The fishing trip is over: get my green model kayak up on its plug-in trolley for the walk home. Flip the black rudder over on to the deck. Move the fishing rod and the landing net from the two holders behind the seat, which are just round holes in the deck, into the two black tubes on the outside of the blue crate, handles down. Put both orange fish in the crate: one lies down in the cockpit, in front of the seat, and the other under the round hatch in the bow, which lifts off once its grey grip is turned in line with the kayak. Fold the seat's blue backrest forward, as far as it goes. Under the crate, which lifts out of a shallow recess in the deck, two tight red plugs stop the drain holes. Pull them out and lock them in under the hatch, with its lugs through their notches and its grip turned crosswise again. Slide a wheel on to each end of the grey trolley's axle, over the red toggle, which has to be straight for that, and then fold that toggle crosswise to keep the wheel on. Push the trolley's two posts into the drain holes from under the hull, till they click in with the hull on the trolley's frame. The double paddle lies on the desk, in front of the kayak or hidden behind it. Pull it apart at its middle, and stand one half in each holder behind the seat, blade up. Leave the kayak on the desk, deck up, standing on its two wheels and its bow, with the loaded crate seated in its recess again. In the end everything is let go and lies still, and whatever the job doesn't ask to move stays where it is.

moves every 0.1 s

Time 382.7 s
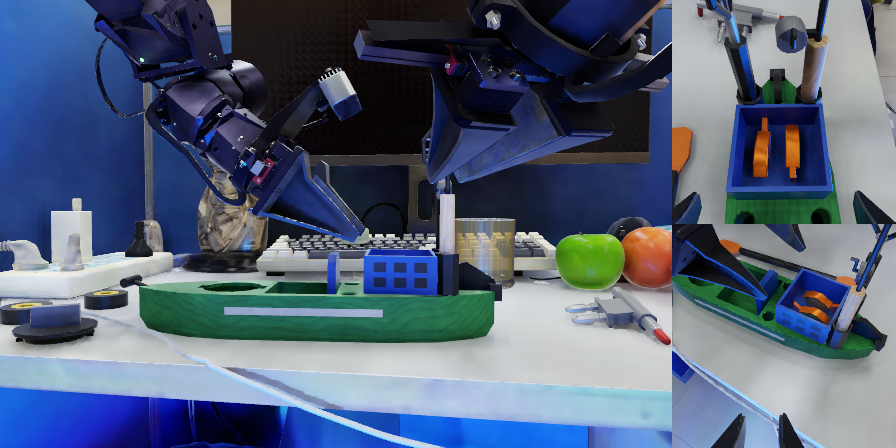C502 R516494326470558576593501536017 L505506361580559490489498401074

L500494500
L500495500
L500495500
L500494500
L500494500
L500496500
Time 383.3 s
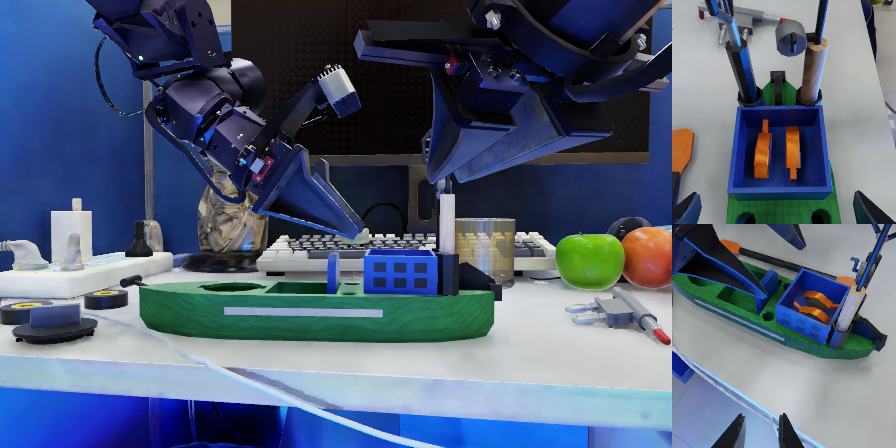C502 R516494326470558576593501536017 L505505361580559490489499401074

L500496500
L500496500
L500496500
L500496500
L500496500
L500497500
L500498500
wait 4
L506507499
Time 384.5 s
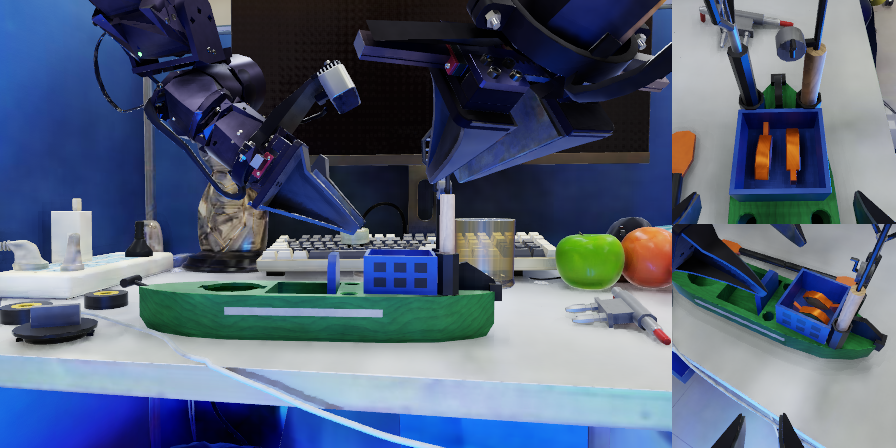C502 R516494326470558576593501536017 L505504361580559491489499401074

L511514498
L512516497
L510518498
L508517500
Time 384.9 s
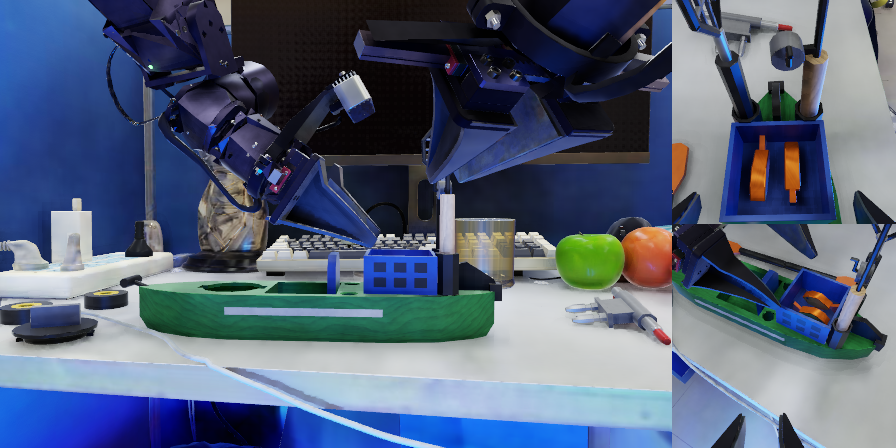C502 R516494326470558576593501536017 L508507360581558490488500401074

L508516500
L506515499
L505514499
L505514500
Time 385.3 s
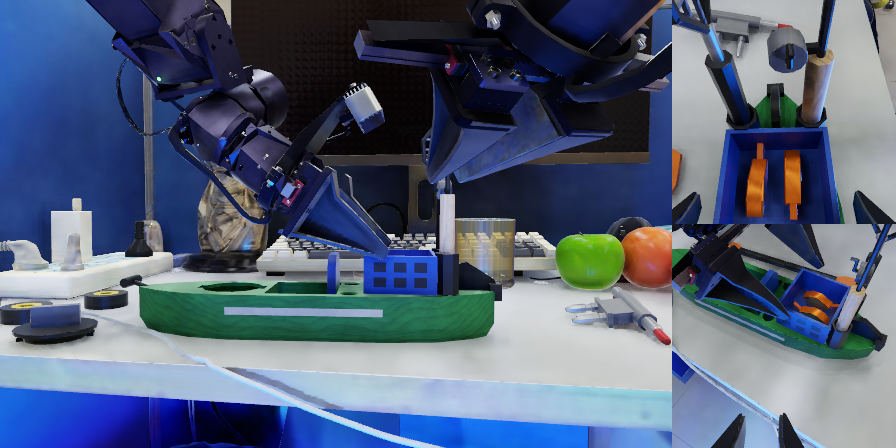C502 R516494326470558576593501536017 L511509360581557490488500401074

L506514500
L506514499
L504513500
L502511500499499502460
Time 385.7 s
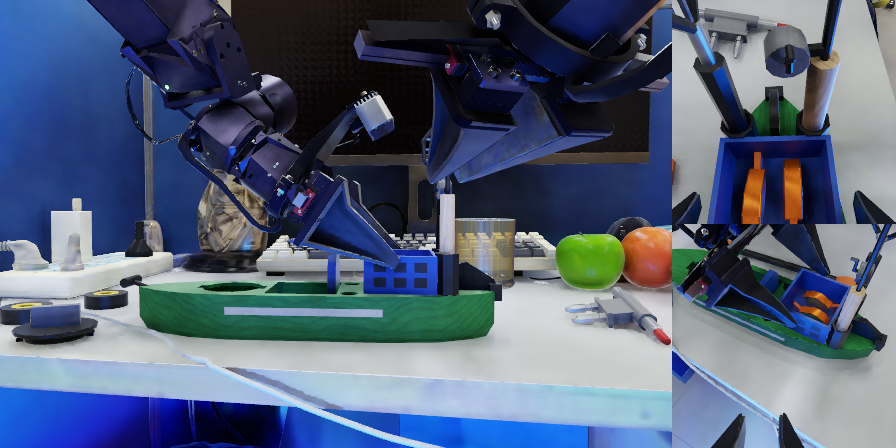C502 R516494326470558576593501536017 L513511359581557490488500401068

L500510501499499502460
L500509501500499502460
L500509500500499502460
L500509500500499502460
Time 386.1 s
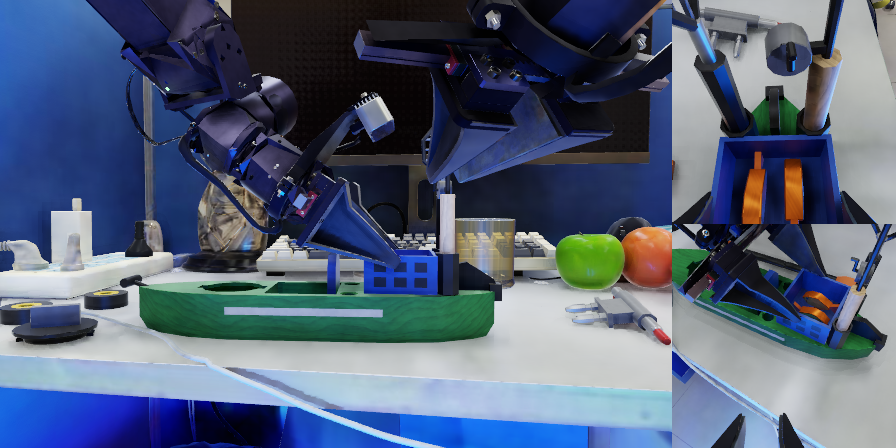C502 R516494326470558576593501536017 L513511359582557490488500401060

L500509501500499502460
L500509500
L500509501
L500509501
L500509500
L500509500
L500509501
L500509500
L500509500
L500509500
L500509500
L500509501
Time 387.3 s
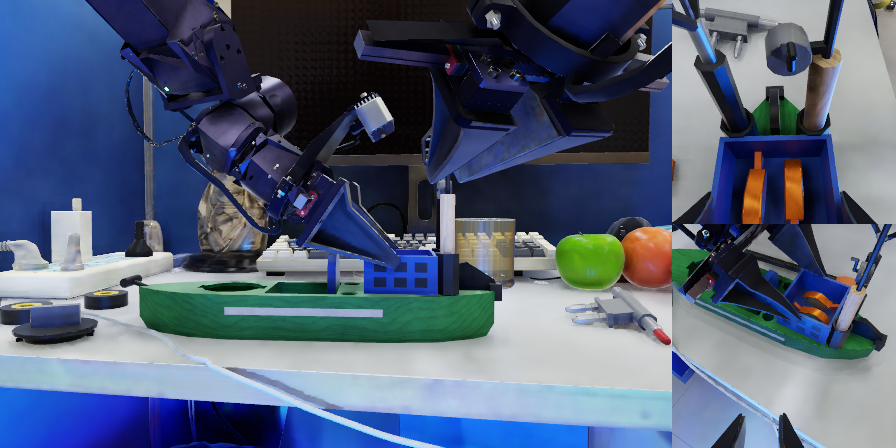C502 R516494326470558576593501536017 L513511359582557490488500401060

L500509501
L500508501
L500495501
L499482501
L498471501
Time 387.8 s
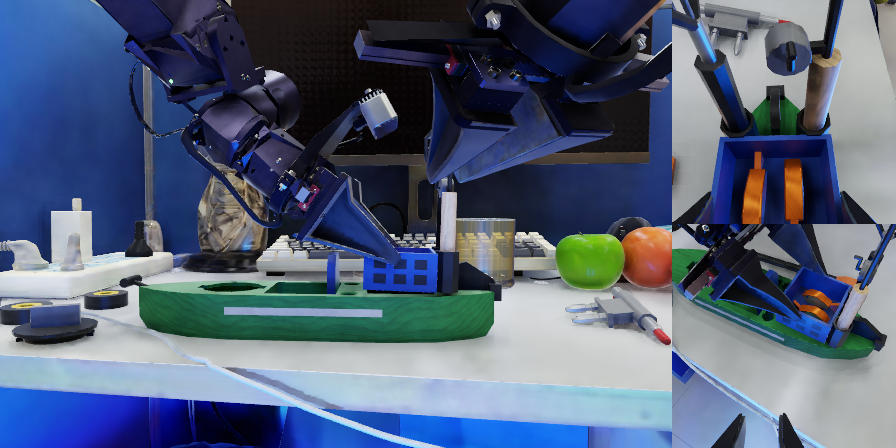C502 R516494326470558576593501536017 L512509359580560490489498401060

L497463502
L488469511501493498490
L479481519501485498490
L483490517500488499490
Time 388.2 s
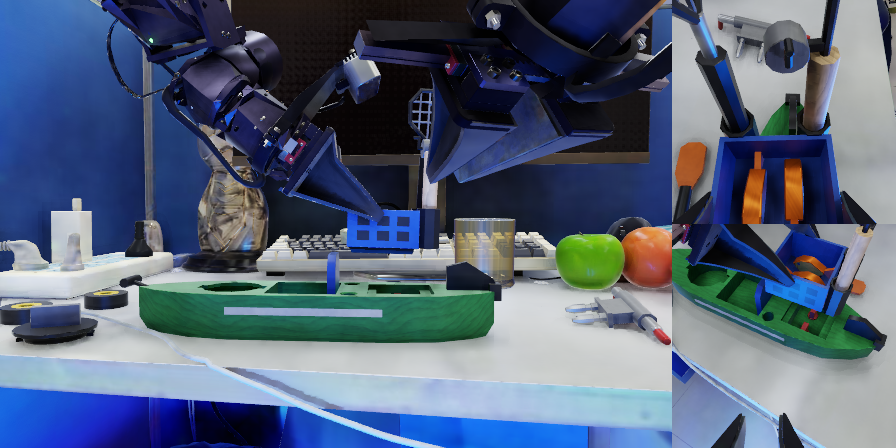C502 R516494326470558576593501536017 L508502363580560498499498400060

L494492511501494499490
L490492512501492498490
L481493521502486497490
L482492521502487498490
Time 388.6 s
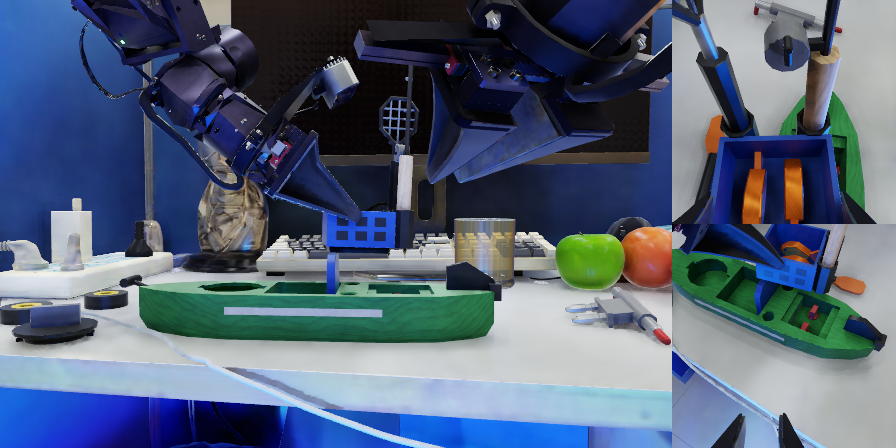C502 R516494326470558576593501536017 L504502366580560506509497400060

L478492526503485498490
L477493525502483498490
L482493520502486498490
L480491524503485498490
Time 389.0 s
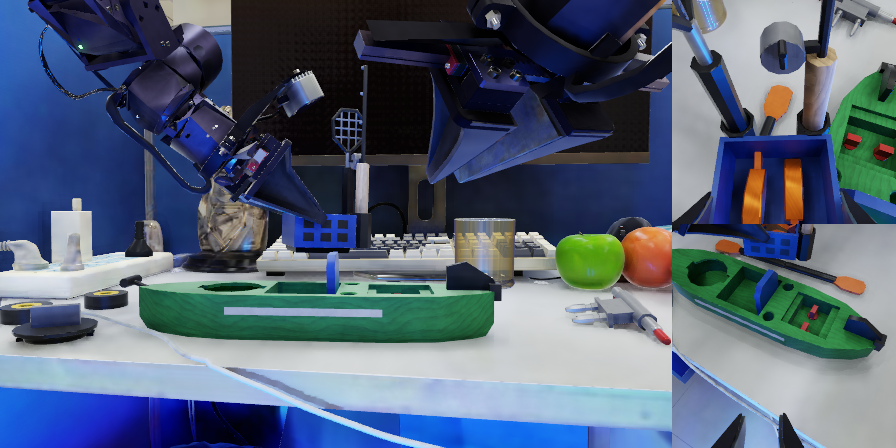C502 R516494326470558576593501536017 L494503375576560523531498405060

L477491526503483498490
L481491522502487498490
L479491524503486498490
L476492526503483498490
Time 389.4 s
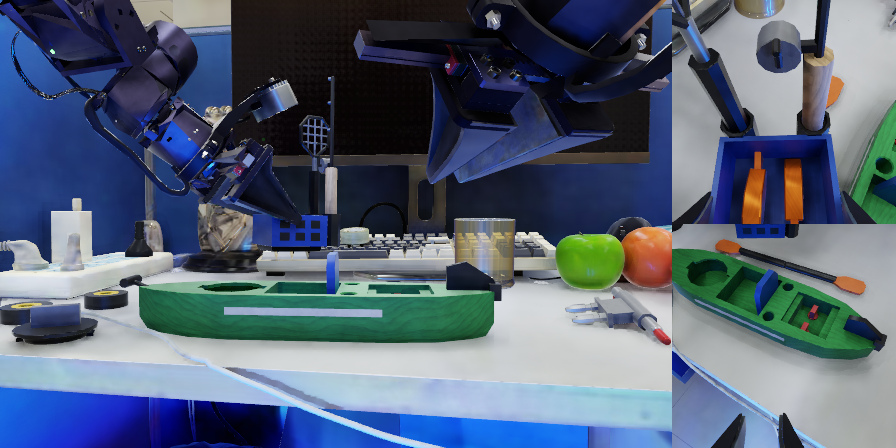C502 R516494326470558576593501536017 L487503381572560535545498411060

L481492521503486498490
L478491524503485498490
L475490526503483498490
L480490522503486499490
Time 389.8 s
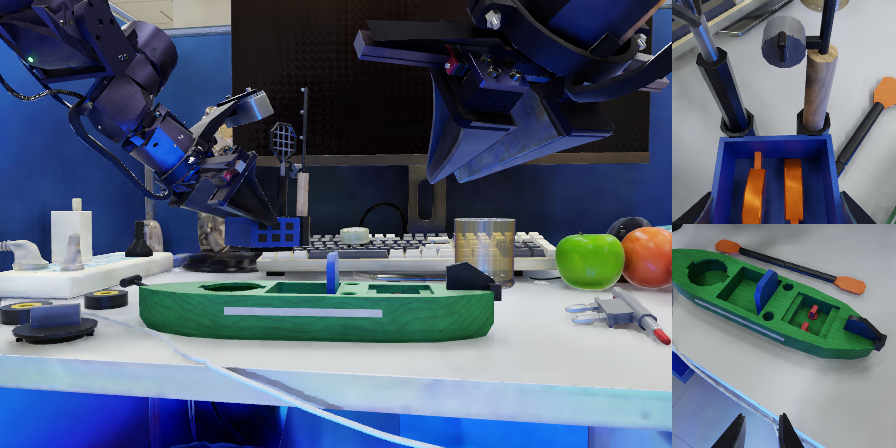C502 R516494326470558576593501536017 L478504389562560550564498423060

L478491524503485499490
L475491527503483498490
L480491523504486498490
L477493525504484499490
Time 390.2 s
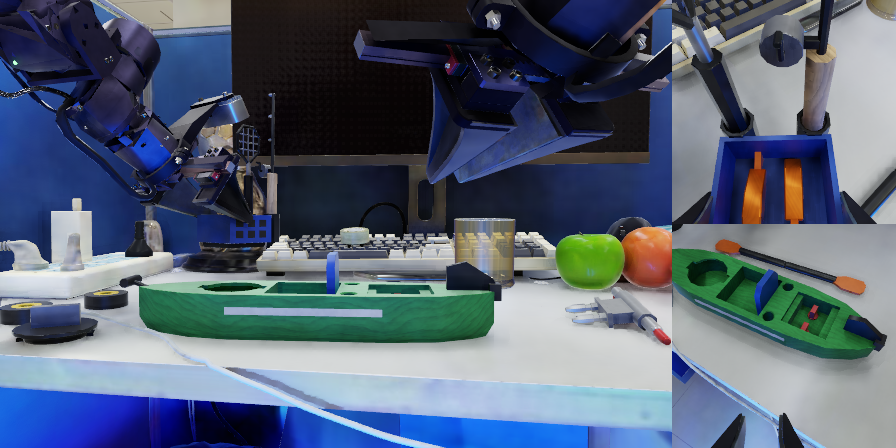C502 R516494326470558576593501536017 L470504396552559561577498436060

L474495528503482499490
L479495523503486499490
L480497522503486499490
L479499523503483499490
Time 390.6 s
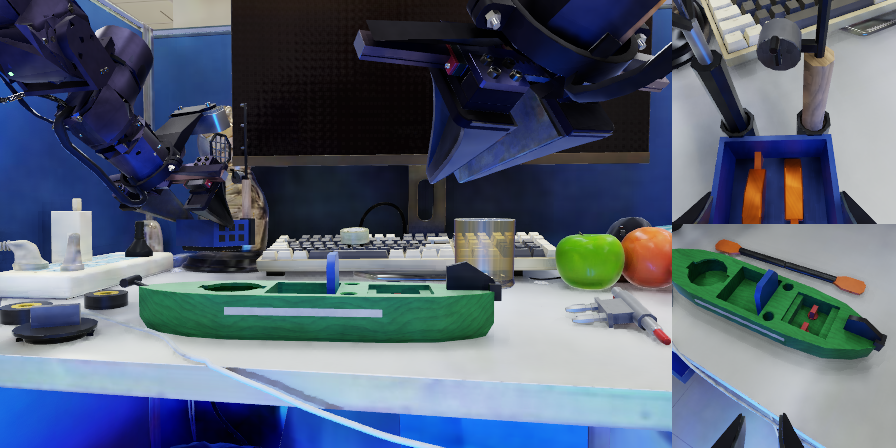C502 R516494326470558576593501536017 L463506402540560569587498451060

L483510520503487499490
L487516516504493499490
L493511511504498499490
L496509507503499500490
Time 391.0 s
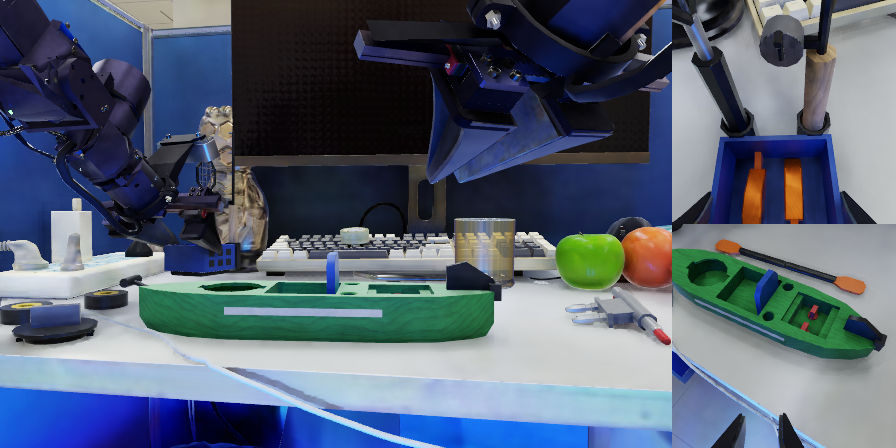C502 R516494326470558576593501536017 L459513406534560572591498458060

L499505506504500500490
L500507506504500500490
L500507505503500499490
L499504505503500499490
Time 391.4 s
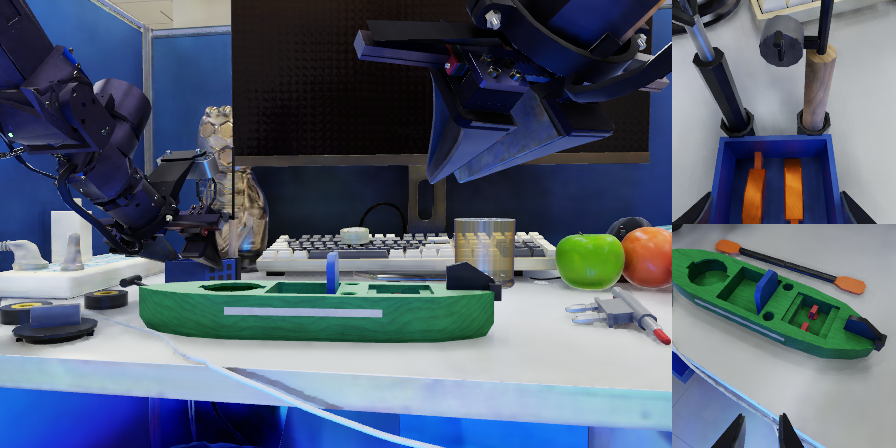C502 R516494326470558576593501536017 L459518406534560572591499458060

L499499505503500499490
L499499505504500500490
L500500505503500500490
L500502504
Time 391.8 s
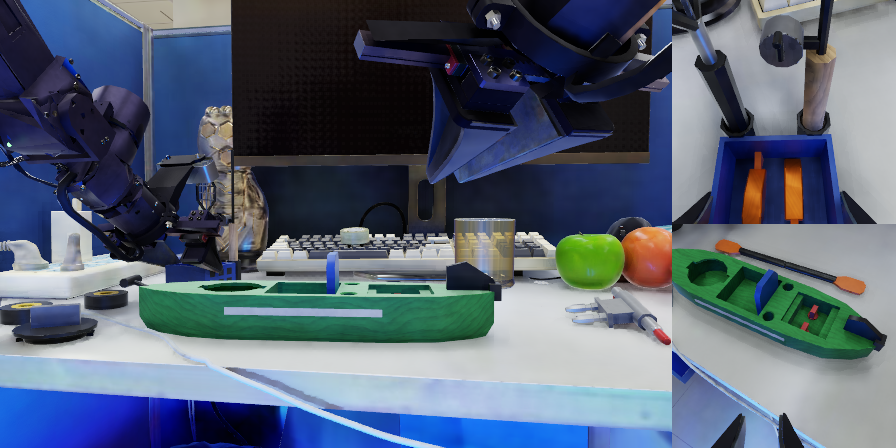C502 R516494326470558576593501536017 L459519406535558573591499458060

L500505503
L499504502
L499503501
L499504500
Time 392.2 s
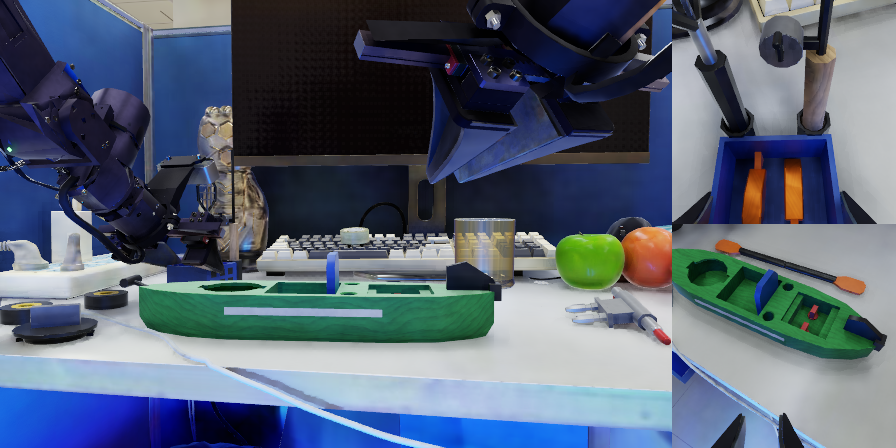C502 R516494326470558576593501536017 L459519407535557574591499458060

L499504500
L499504500
L499504500
L499503500
L499503500
L499503500
L499503500
L499503500
L499503500
L499503500
L499503499
L499503499
L499503499
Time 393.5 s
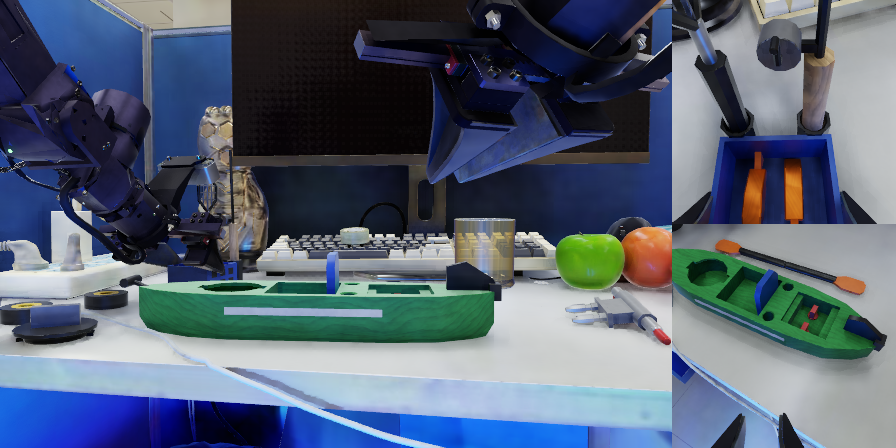C502 R516494326470558576593501536017 L459519407535557575591499458060

L499503499500499500516
L499503499500499500516
L499502499499500500514
L500494502
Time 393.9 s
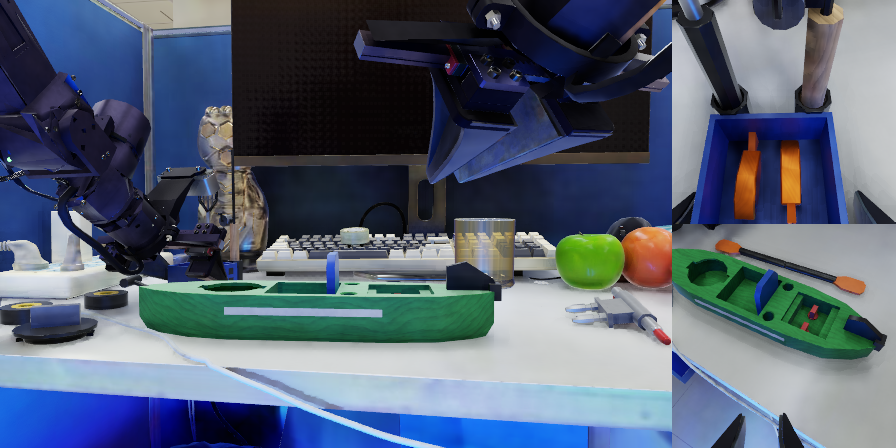C502 R516494326470558576593501536017 L459523406535559573591499458074

L500490503
L500490504503500499500
L500490504503500499500
L497478498503500499500
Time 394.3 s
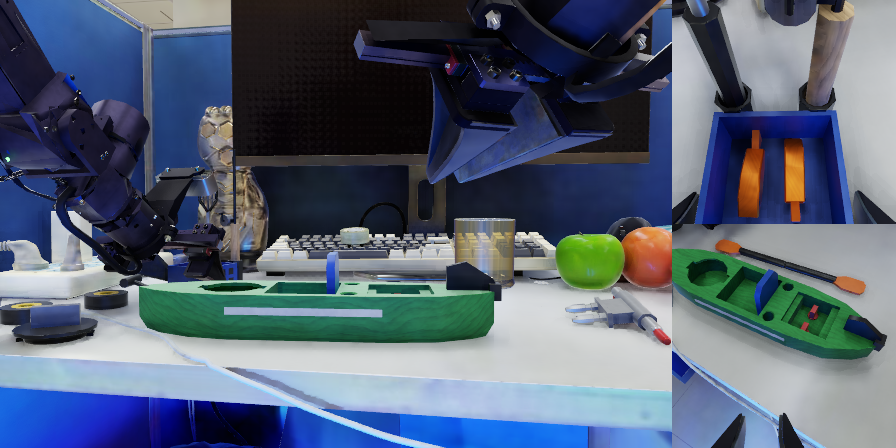C502 R516494326470558576593501536017 L458523406534560572591499458074

L495466491503500499500
L498459486504502499500
L502459485504504499500
L515473480503511500488
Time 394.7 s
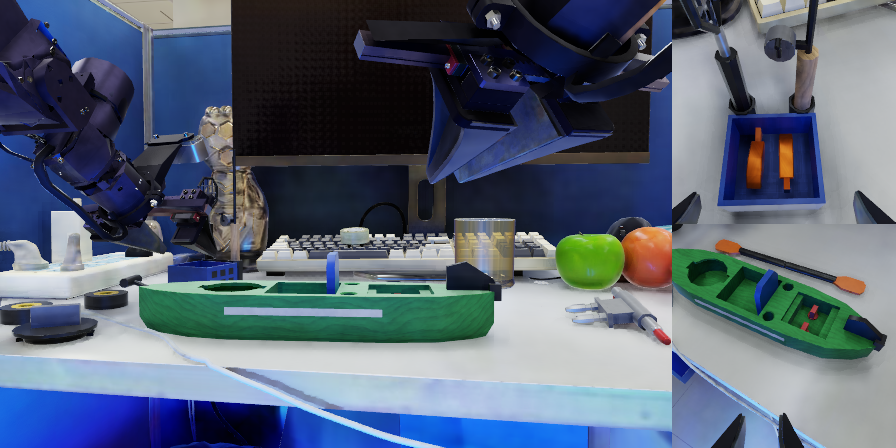C502 R516494326470558576593501536017 L458513400536559572590499456072

L527482476502516500488
L526487481502515500492
L528487481503516500488
L528485480504517500489
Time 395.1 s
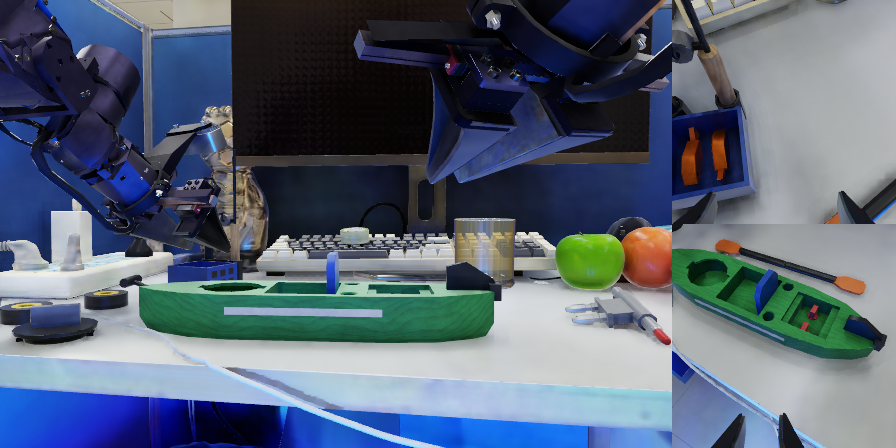C502 R516494326470558576593501536017 L465512393547560565582498442059

L526486482503515499494
L528486481503516499489
L529487478503518500489
L526486481503516499493
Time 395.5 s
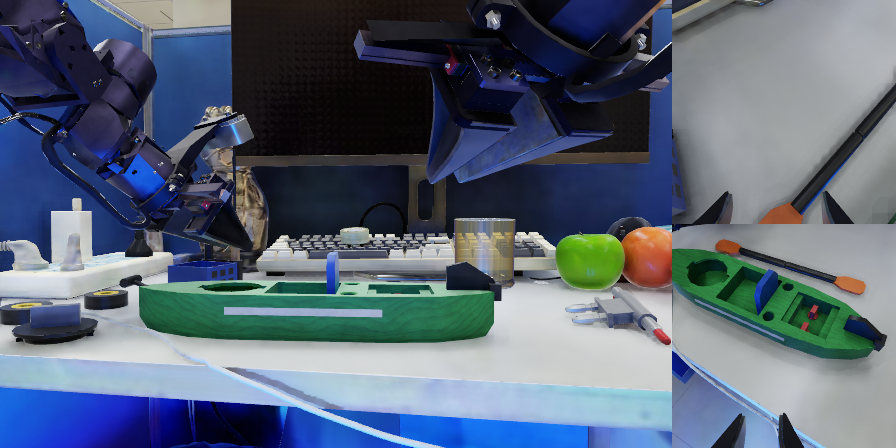C502 R516494326470558576593501536017 L476511385560560552567498426043

L527486480503516499488
L528485479503517499489
L526484482504515499493
L528484480504516499488
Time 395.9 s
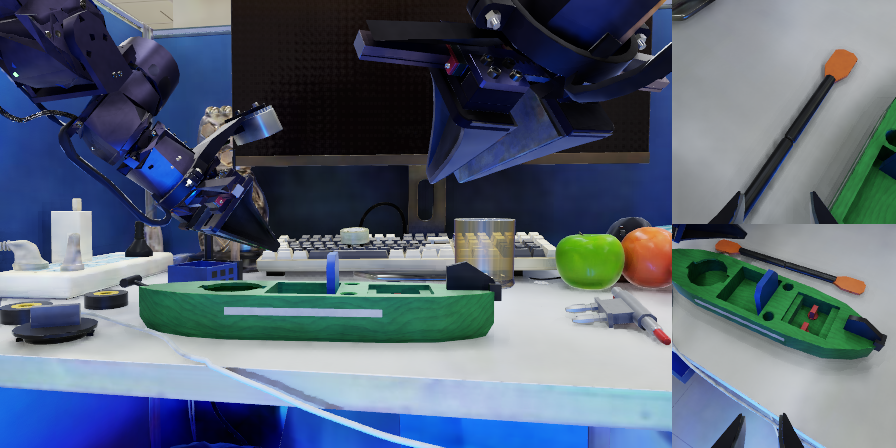C502 R516494326470558576593501536017 L484510377569560540552498415030

L529484479504518499489
L526485481503516498494
L526487480502516498489
L525490481502515499489
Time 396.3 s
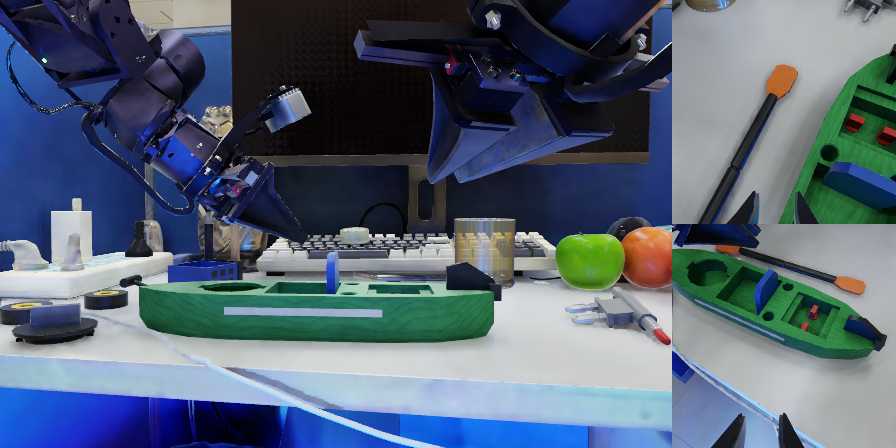C502 R516494326470558576593501536017 L493507370575560527535498406015

L526490480502515499493
L517491487502511499500
L513492490502509499489
L512492491502508498489
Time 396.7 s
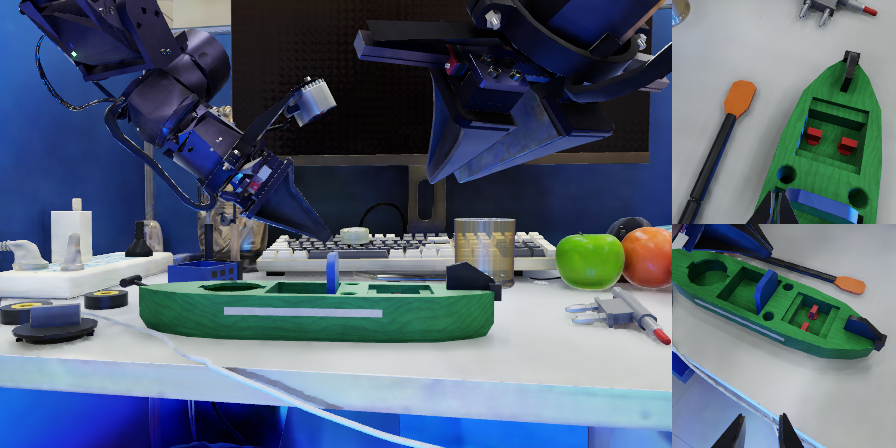C502 R516494326470558576593501536017 L498507366577560519525498403003

L514491489501508498500
L513491491501507498500
L511491493502506498500
L510492493502506498500
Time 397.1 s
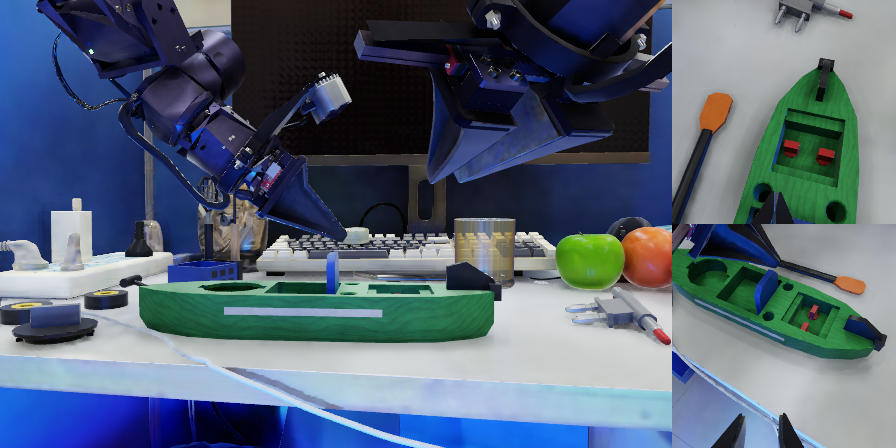C502 R516494326470558576593501536017 L502507363579560512517498401000

L510491493502506498500
L510491494502506498500
L509491494501505498500
L507492496501504498500
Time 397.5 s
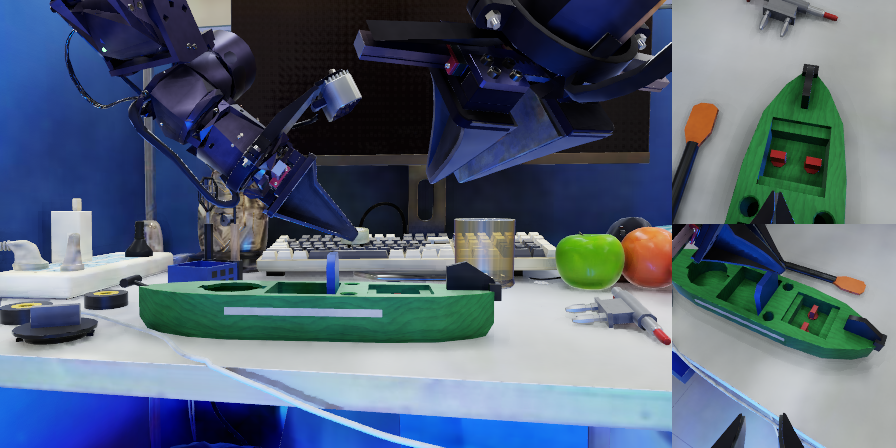C502 R516494326470558576593501536017 L504506361579561508512498401000

L505492497501503498500
L504492499502502498500
L503492499502502497500
L503492499502501497500
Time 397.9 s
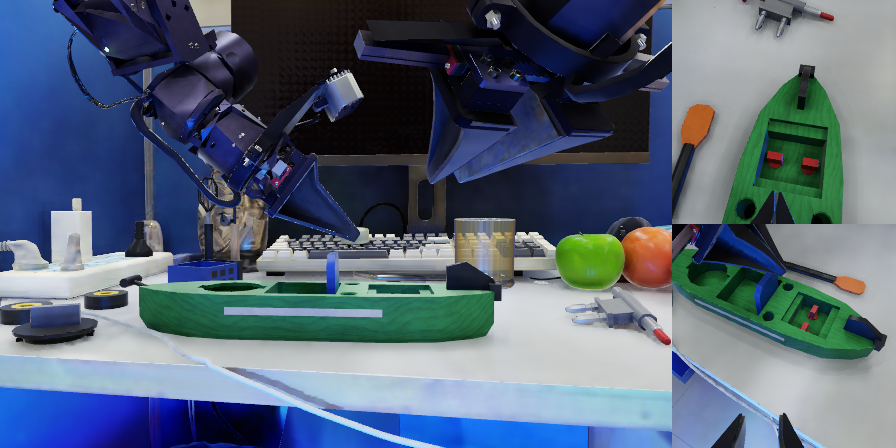C502 R516494326470558576593501536017 L504506361579561508511498401000

L504492499502501497500
L503491500
L503490500502501498500
L503490500
L503491500
L503490500
L503490500
L503491500
L501497500502502497500
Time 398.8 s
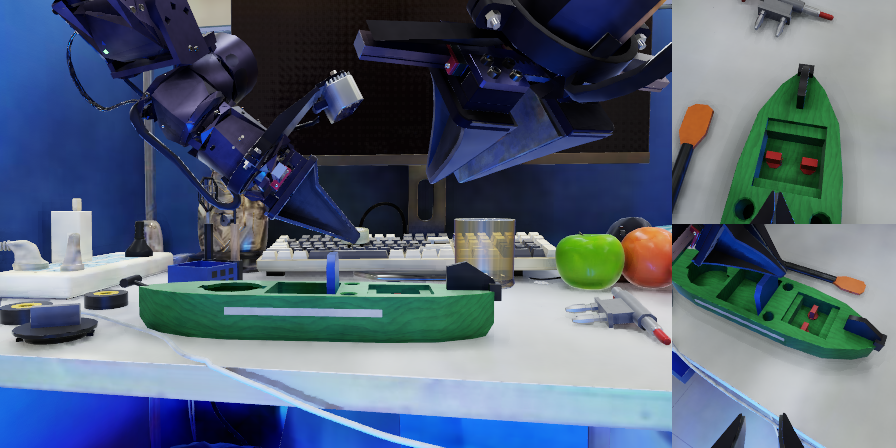C502 R516494326470558576593501536017 L504507361579560508511498401000

L499504501503502496500
L491504502502502496500
L484501503502501497500
L482499502502502497500
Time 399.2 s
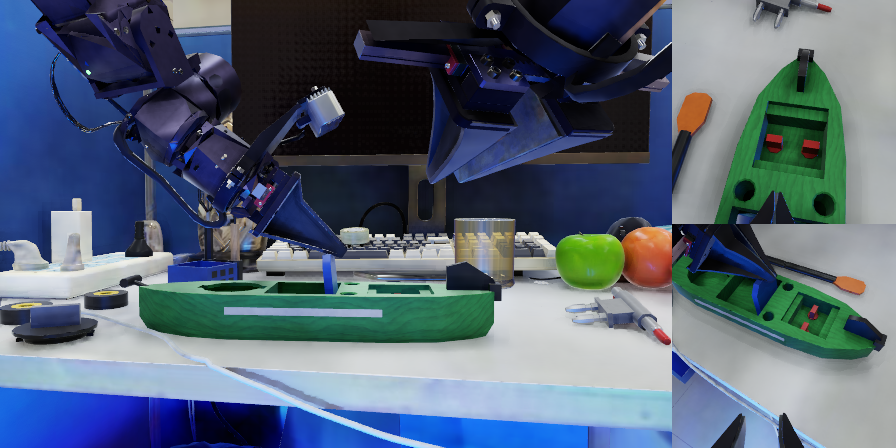C502 R516494326470558576593501536017 L500510361581558506509498400000

L480505502
L482511502
L484515502
L493510500
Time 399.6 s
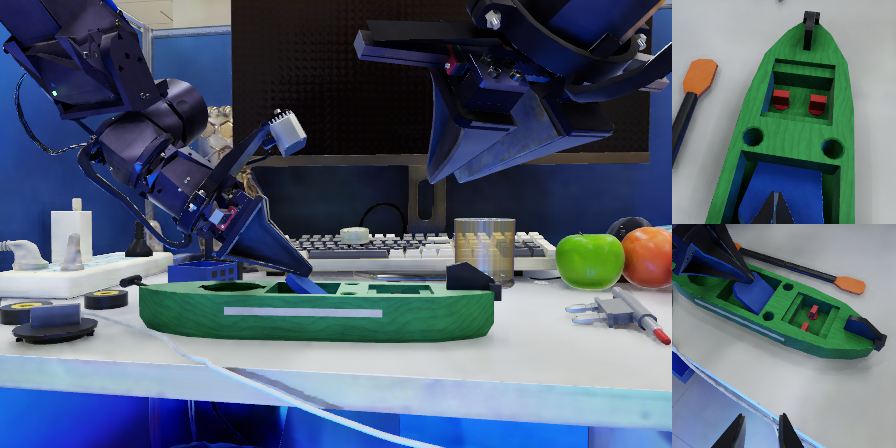C502 R516494326470558576593501536017 L493515361581558506510498400000

L497507501
L500506501503501499500
L500505501
hold
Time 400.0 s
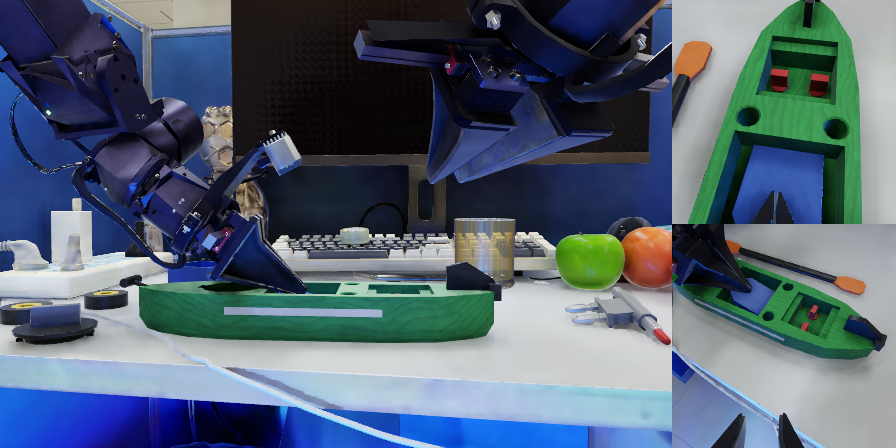C502 R516494326470558576593501536017 L493518361581558507509498400000

L501496502
L498491501502503497500
L495486500502505494500
L493482499502507492500
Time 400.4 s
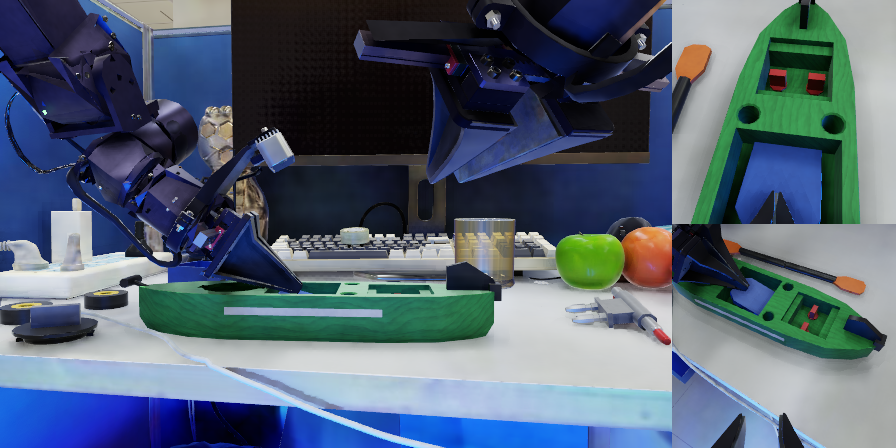C502 R516494326470558576593501536017 L491517362583556505506499400000

L494479498502508491500
L498484498502506493500
L502489497501504496500
L503493498501502497500
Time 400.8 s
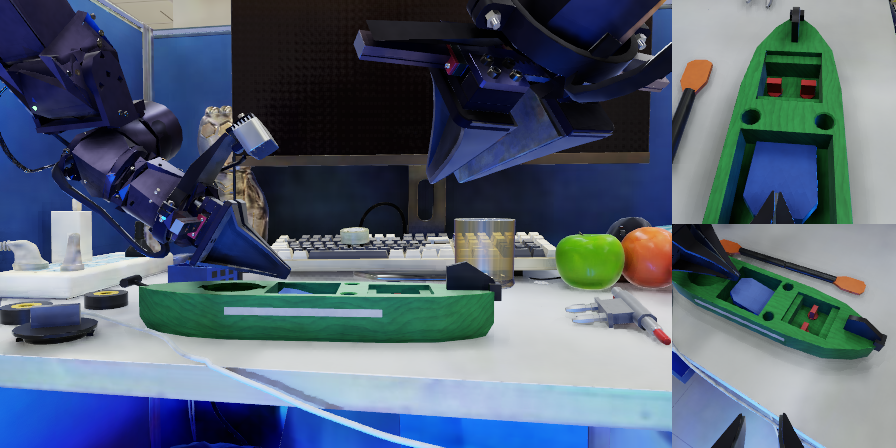C502 R516494326470558576593501536017 L489514361585552501502499400000

L503492499501502498500
L503492499501502497500
L503493499501501497500
L503493500501501497500
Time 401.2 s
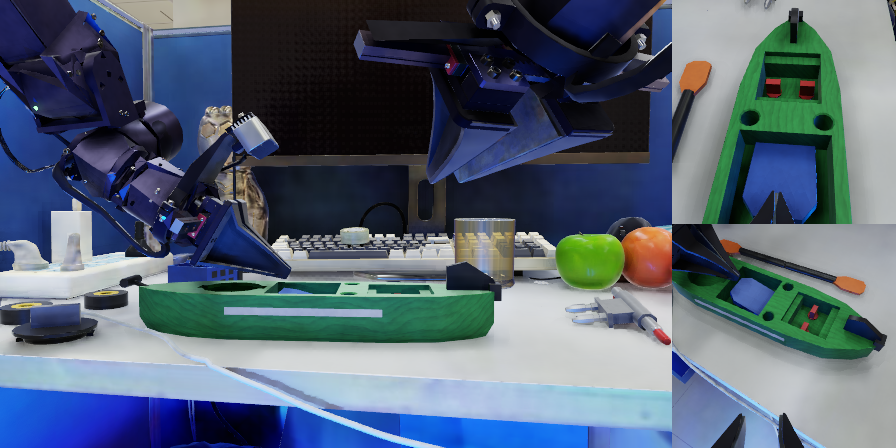C502 R516494326470558576593501536017 L489514361586552501501499400000

L503493500
L503492499
L503492500
L503492500
L503492500
L503492500
R499505510493504499500 L503492500
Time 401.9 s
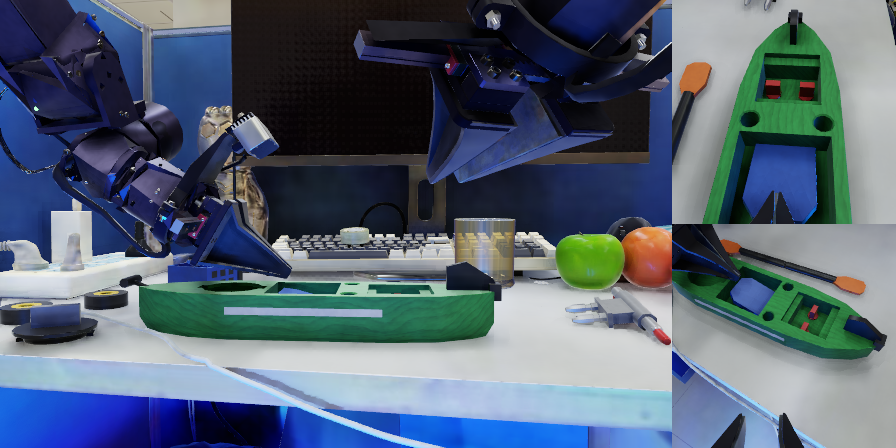C502 R516495327471559575593501536017 L490514361586551500501499400000

R498510519487508498500 L502493500
R498513524484510498500 L501495500
R499514522483510498500 L501496500
R499515522482510498500 L501496500
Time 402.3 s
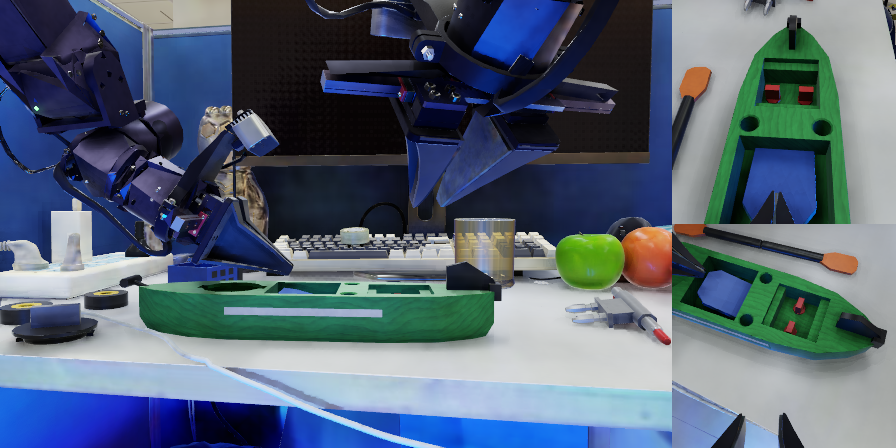C502 R515499337482573566597503523017 L490514361586550500501499400000

R499515522482510497500 L501496500
R499515521482511497500 L501496500
R500515520482511497500 L501496500
R501514518483510497500 L501497500
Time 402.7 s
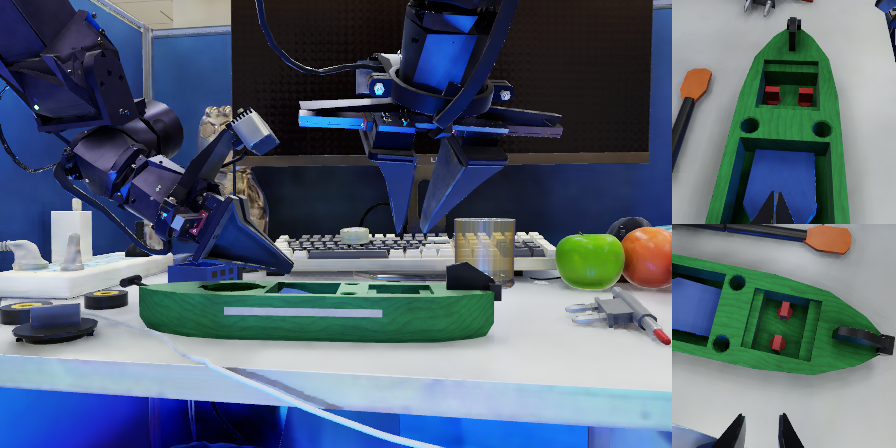C502 R514503345491584553599503511017 L490513361587550500501499400000

R501513514485508498500 L500498500
R501510510488507498500
R501506505492504499500
R501505504493504499500
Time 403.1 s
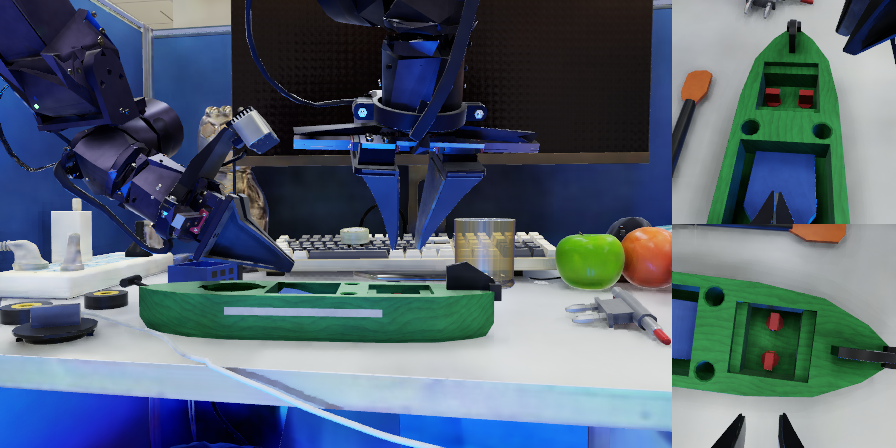C502 R514507351498592540600502501017 L490513361587550500500500400000

R501504504494504499500
R501505505494504499500
R502505504494503499500
R501504504494503499500
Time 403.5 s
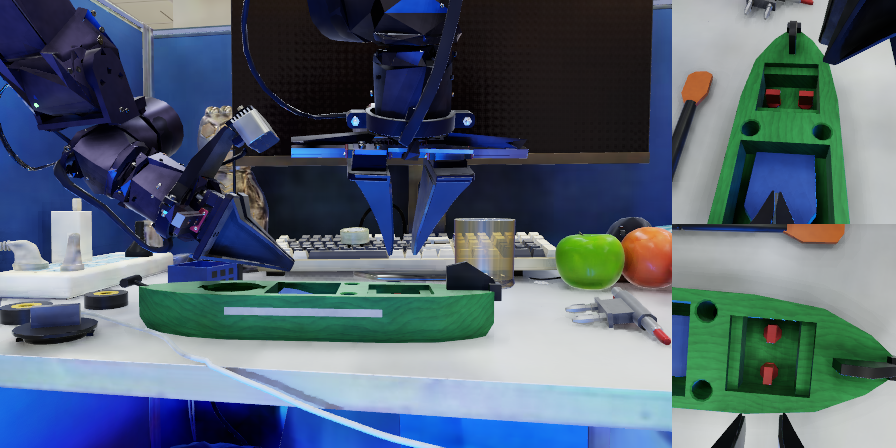C502 R514508354500594535600501497017 L490513361587550500500500400000

R501504504494503499500
R501504502494503499500
R502503500496502499500
R502501498
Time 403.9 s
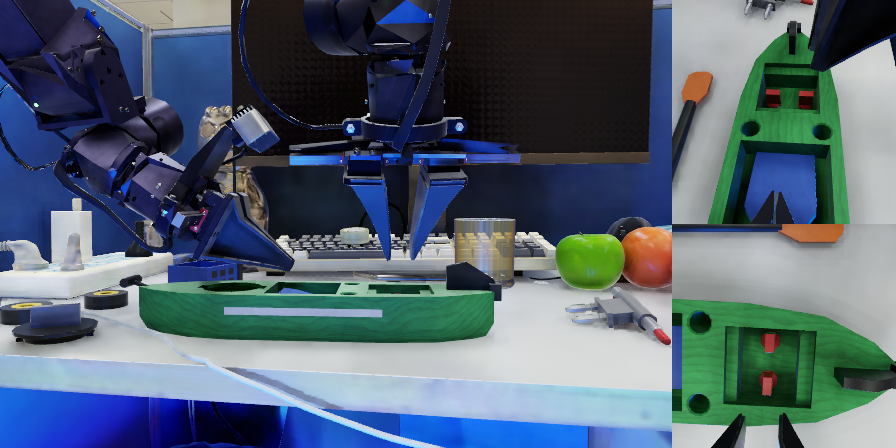C502 R514509356502595531600500495017 L490513361587550500500500400000

R502500498
R501500498
R501501498
R502501498
R502501498
R501500498
R501501498
R501501498
R501501498
R501501498
R501500498
R501509500498501500500
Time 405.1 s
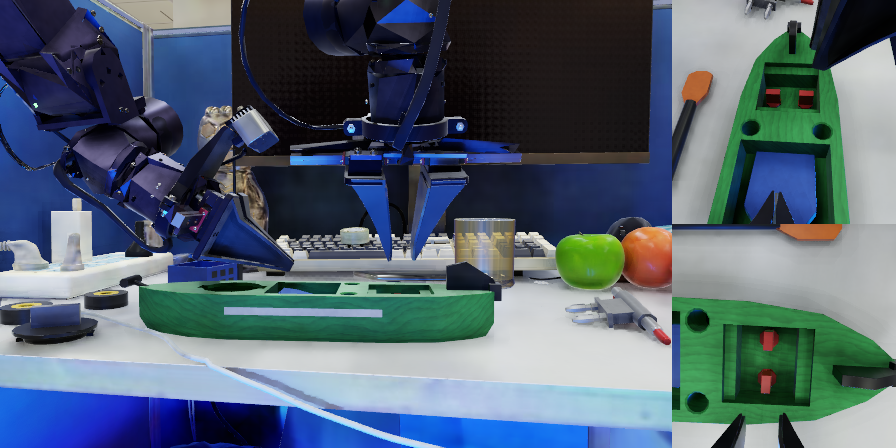C502 R514510355502595530600500494017 L490513361587550500501500400000

R501516503499502501500
R501518504
R500515504500502501500
R499509503
